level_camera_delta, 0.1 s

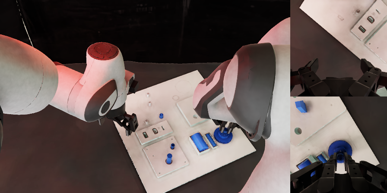R 263 900 536, -1 100 0, 99 0 -16, 14. L -91 844 505, 1 100 -1, 91 -1 -42, 85. Camera 961, 0 81 59, 100 0 0

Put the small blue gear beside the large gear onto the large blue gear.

R500500500500500500486 L511512505501495501500
